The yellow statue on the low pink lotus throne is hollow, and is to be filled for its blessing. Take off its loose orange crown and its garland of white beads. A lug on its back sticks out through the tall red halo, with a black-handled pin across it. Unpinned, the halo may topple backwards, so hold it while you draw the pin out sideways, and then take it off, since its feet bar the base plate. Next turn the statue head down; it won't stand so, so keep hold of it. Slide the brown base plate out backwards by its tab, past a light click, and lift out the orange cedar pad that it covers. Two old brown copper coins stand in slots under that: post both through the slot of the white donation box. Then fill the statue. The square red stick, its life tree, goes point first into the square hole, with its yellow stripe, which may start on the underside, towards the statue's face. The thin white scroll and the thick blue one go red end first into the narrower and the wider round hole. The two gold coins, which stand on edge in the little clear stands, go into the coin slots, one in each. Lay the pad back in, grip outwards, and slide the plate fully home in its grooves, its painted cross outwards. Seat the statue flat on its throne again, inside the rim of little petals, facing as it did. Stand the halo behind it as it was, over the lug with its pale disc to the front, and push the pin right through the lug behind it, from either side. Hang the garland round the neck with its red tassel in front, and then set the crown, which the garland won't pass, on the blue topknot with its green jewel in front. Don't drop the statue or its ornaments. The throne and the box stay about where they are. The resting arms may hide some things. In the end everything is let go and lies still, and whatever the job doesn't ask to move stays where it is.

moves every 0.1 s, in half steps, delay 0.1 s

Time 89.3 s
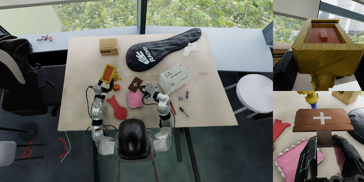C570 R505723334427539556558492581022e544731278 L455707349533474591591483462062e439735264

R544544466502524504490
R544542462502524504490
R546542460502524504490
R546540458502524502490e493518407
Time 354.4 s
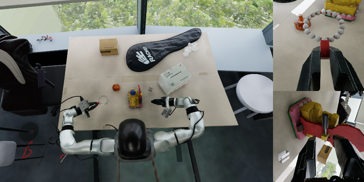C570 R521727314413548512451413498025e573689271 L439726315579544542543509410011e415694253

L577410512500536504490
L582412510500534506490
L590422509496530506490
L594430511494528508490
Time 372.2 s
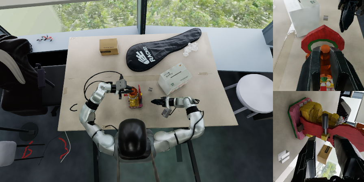C570 R521727314413548512451413498025e573689271 L494707327590542510510501401012e431700286

L502508498
L500506498
L500506498
L500506498
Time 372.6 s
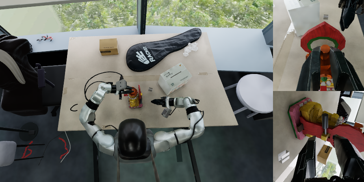C570 R521727314413548512451413498025e573689271 L494708327590542510510501401012e431701286

L500506498
L500504498
hold
hold
hold
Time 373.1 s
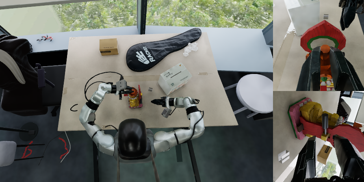C570 R521727314413548512451413498025e573689271 L494708327590542510511501401013e431701286

hold
L500500500500500500517
L500500500500500500517
L500500500500500500513
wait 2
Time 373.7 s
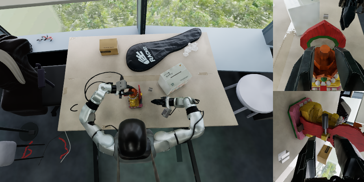C570 R521727314413548512451413498025e573689271 L494708327590542510510501401027e430701286

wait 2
L478490499
L458480496
L438478497500498498523
L434480494500500498523
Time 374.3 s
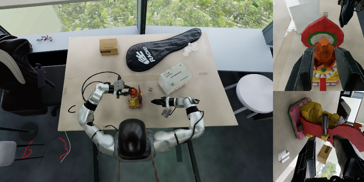C570 R521727314413548512451413498025e573689271 L488706326590543510511501401037e428700283

L432494494500500498512
L438502497
L448510499
L468504500
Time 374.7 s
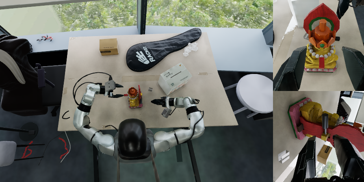C570 R521727314413548512451413498025e573689271 L477707325590542509510500401050e424699279

L472504500
L472504500
L470504502
L476502501
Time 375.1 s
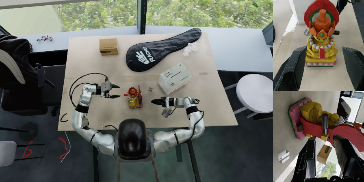C570 R521727314413548512451413498025e573689271 L473708325590542509510500400050e423699277

L478502501
L480502501
L480502503
L480502503
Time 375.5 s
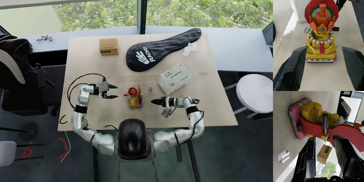C570 R521727314413548512451413498025e573689271 L470709324590542509510500400050e422699276

L484502501
L488500501
L494498502
L496498502
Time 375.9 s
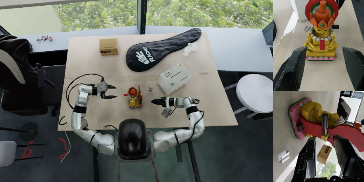C570 R521727314413548512451413498025e573689271 L468709324590542509510500400050e422699276

L496500502
L496498502
hold
hold
hold
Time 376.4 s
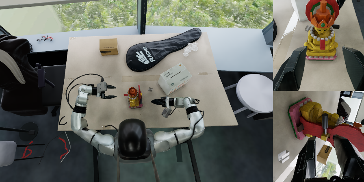C570 R521727314413548512451413498025e573689271 L468709324590542510510501401050e422699275

hold
hold
hold
hold
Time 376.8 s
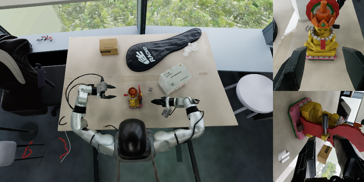C570 R521727314413548512451413498025e573689271 L468709324590542510511501401050e422699275

hold
hold
hold
hold
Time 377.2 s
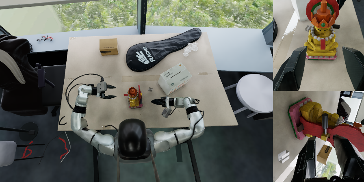C570 R521727314413548512451413498025e573689271 L468709324590542510511501401050e422699275

hold
hold
hold
hold
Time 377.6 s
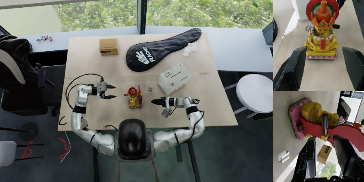C570 R521727314413548512451413498025e573689271 L468709324590542510511501401050e422699275

done
